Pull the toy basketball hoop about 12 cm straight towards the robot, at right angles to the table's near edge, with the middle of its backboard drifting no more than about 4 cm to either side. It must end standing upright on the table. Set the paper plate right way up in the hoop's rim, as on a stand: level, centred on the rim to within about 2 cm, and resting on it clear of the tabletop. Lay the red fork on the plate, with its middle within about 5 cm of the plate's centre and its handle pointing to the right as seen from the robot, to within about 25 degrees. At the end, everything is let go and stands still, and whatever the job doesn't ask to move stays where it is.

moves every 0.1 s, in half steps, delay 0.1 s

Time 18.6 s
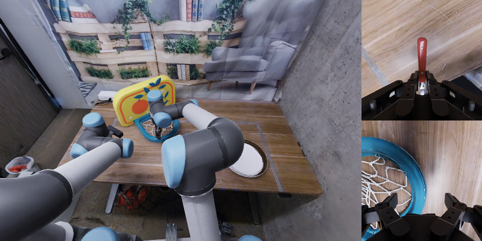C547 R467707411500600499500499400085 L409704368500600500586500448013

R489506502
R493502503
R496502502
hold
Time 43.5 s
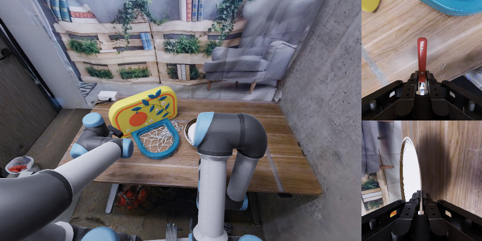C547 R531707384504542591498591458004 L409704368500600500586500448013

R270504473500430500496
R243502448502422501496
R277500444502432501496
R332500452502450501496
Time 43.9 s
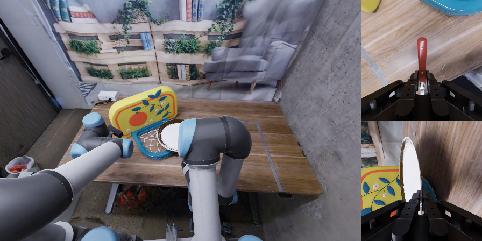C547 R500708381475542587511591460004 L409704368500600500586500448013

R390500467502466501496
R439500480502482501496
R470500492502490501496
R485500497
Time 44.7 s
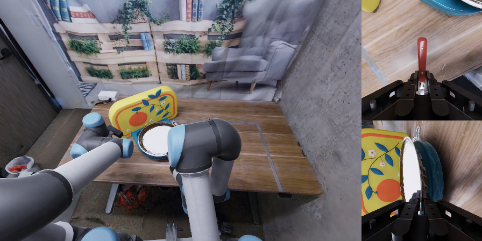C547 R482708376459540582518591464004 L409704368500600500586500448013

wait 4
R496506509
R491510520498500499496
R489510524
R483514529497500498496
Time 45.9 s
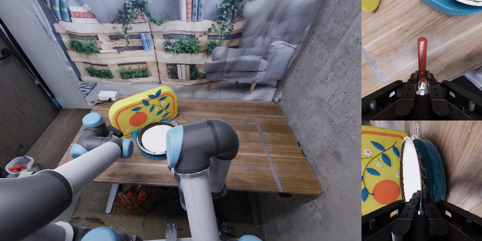C547 R480710380459542581519591462004 L409704368500600500586500448013

R489518517497500498514
R493512510497500498510
R497508505498500499510
R498504503498500499510
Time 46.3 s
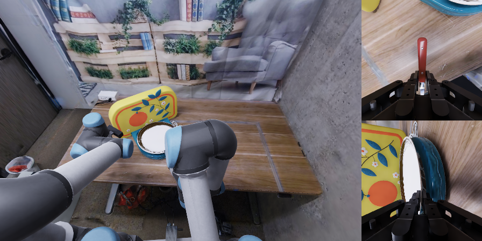C547 R478712383460544580520590461009 L409704368500600500586500448013

hold
hold
hold
hold
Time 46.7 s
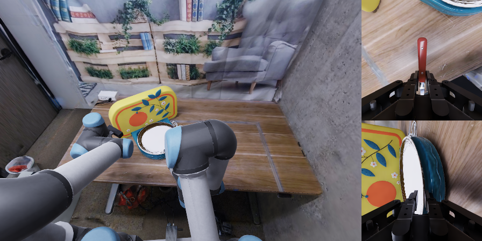C547 R478713383460544580520590460014 L409704368500600500586500448013

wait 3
R500496500494500498500
R499496502486500493500
R499498502473500487500
R499498502462500482500
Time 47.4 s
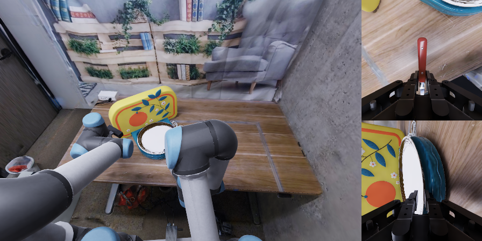C547 R478713383460547579521588458014 L409704368500600500586500448013

R499500502454500476505
R500500500447500474505
R501498496451500476507
R504496491455500477507
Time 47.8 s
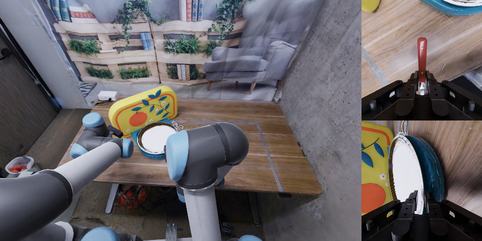C547 R478713384465563569528577443016 L409704368500600500586500448013

R508492481468500483506
R513492473479500488506
R517486468491500496506
R520480463500500500506
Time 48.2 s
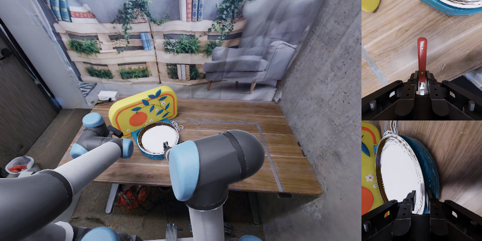C547 R478712382470575559534566433022 L409704368500600500586500448013

R524460454516500508506
R528440444529500515505
R532422437542500521506
R534408431548500525506
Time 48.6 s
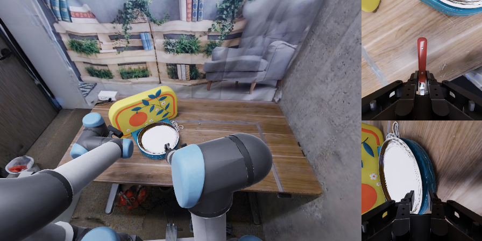C547 R481708377469572562532570436028 L409704368500600500586500448013

R532414437545500523500
R528424444540500520500
R520448460527500513500
R513468473516500508500
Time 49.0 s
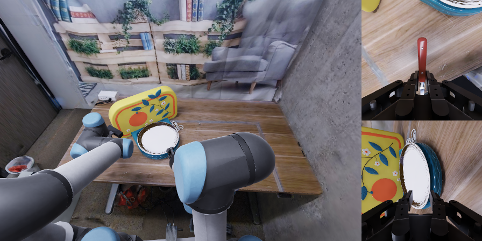C547 R485697370463556574525583450032 L409704368500600500586500448013

R508484484508500506500
R504496491
R503500495
R502504497
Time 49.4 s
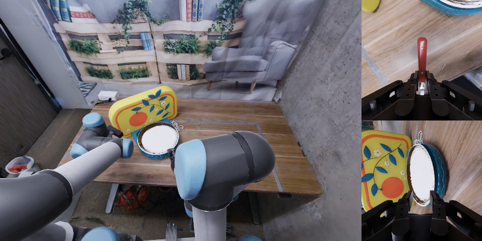C547 R486694368461550577523587455032 L409704368500600500586500448013

R502504497
R501504498
hold
hold
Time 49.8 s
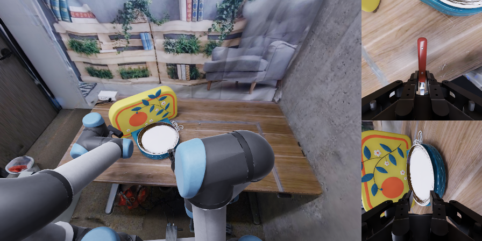C547 R486694368461550577522587455032 L409704368500600500586500448013

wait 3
L510498514500508500490
L538496547500526500490
L582494594500552500490
L636494642500580500490
L693498678500606500490
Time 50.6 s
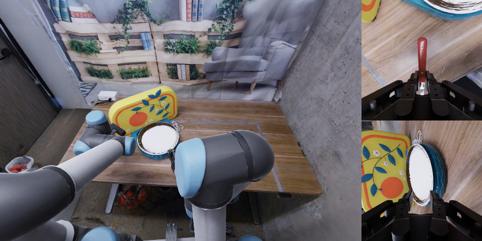C547 R486695368461550577522586455032 L413703372500600500580500440013

L667502649500590500490
L705508655500602500490
L729516647500608500490
L688516615500586500490
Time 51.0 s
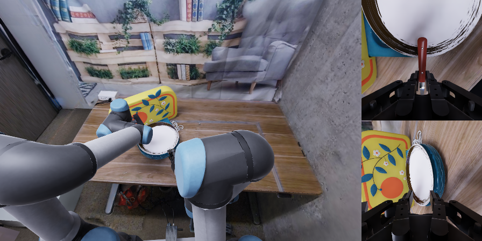C547 R486695368461550577522586455032 L434703392500600500551500414013

L703522607500588500490
L693524589500582500490
L666524568499568502490
L623518547499550502490
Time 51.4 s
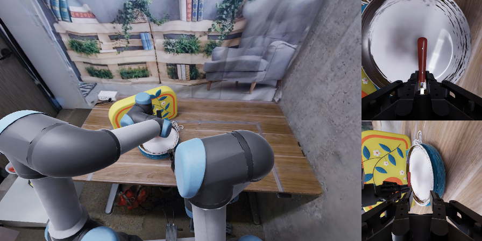C547 R486695368461550577522586455032 L457705406500600500516500401013

L578514528499530502490
L542508513500516500490
L520506506500508500490
L509504504
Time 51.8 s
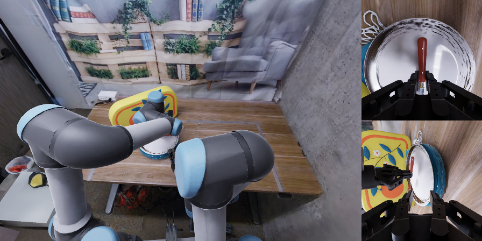C547 R486695368461550577522586455032 L469706410500600500499500400013

L506504502
L503502502
hold
hold
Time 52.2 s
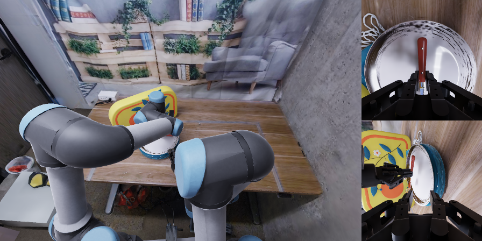C547 R486695368461550577522586455032 L470707410500600500498500400013

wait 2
L498512499
L500524500
L500526500
L498536499
L498540499
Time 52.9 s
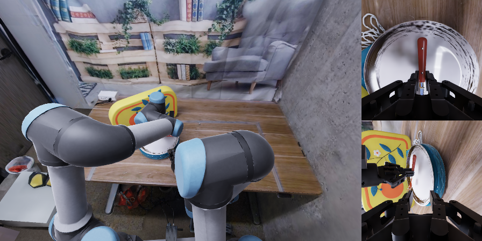C547 R486694368461550577522587455032 L470709411500600500498500400013

L498536499
L497536498
L497532498
L498526496499500502524
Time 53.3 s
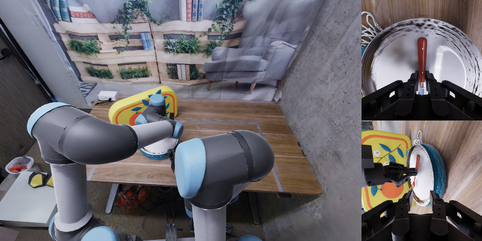C547 R486694368461550577522587455032 L470713411500600500498500400013

L498518496499500502524
L498512496499500502524
L498508496500500500524
L498504496500500500515
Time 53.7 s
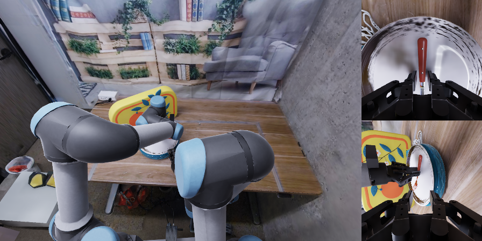C547 R486694368461550577522587455032 L470715411500600500498500400028

L497504498
L497502498
hold
hold
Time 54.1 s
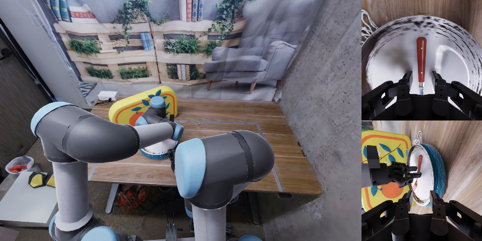C547 R486694368461550577522587455032 L470715410500600500498500400036

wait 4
L501482498
L502464497
L504422493500500500507
L507382493500500500507
L511350491500500500512
L512330489501500498512
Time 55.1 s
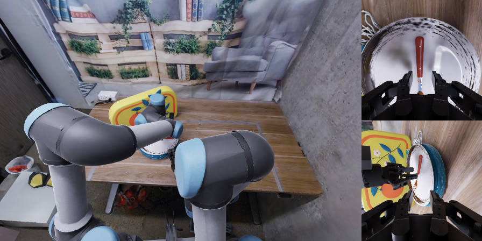C547 R486694368461550577522587455032 L470709410500600499498499400040

L512344489501500498507
L511366491503500499507
L510406492
L508438496
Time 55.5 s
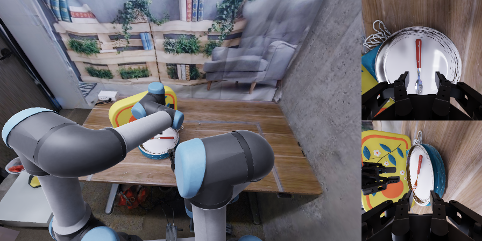C547 R486694368461550577522587455032 L471691408500600499498499400049

L507464497
L506478499
L504486501
L504488501
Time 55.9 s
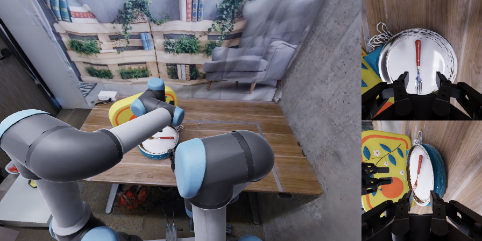C547 R486694368461550577522587455032 L471687408500600500498500400050

L504490501
L503492502
L502496501
hold
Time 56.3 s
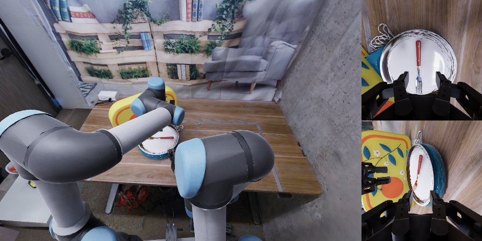C547 R486694368461550577522587455032 L472685408500600500498500400050

hold
hold
hold
hold
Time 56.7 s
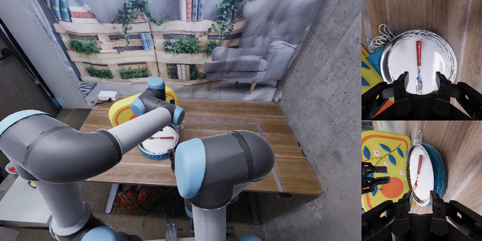C547 R486694368461550577522587455032 L472685408500600501498501400050

hold
hold
hold
hold
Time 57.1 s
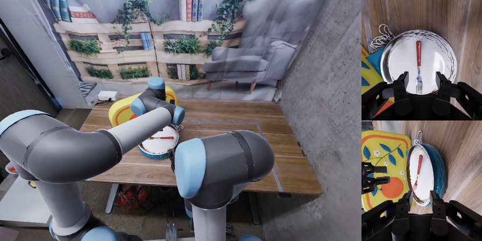C547 R486694368461550577522587455032 L472685408500600501498501400050

hold
hold
hold
hold
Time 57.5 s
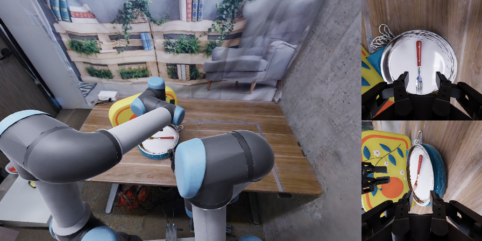C547 R486694368461550577522587455032 L472685408500600501498501400050

done
